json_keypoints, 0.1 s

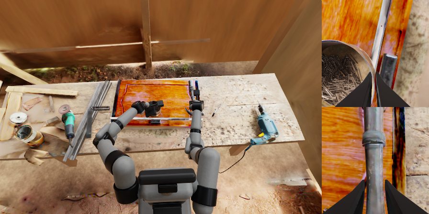R 611 -257 69, 58 -1 -81, -2 -100 -1, 29. L 521 42 112, 6 -43 -90, -99 -16 2, 6. Camera -109 20 1234, 52 -2 -85, -5 -100 -1
{"right": {"points": [541.4, -256.0, 167.0, 611.6, -232.8, 69.4, 610.4, -281.6, 69.1]}, "left": {"points": [514.1, 93.7, 219.8, 508.2, 39.9, 111.9, 533.4, 44.0, 111.5]}}

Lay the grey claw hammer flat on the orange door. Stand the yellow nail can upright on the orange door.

{"right": {"points": [547.2, -242.8, 163.7, 618.1, -233.4, 66.7, 617.7, -253.4, 66.6]}, "left": {"points": [528.9, 60.5, 208.8, 525.5, 6.4, 101.2, 545.3, 9.1, 101.1]}}
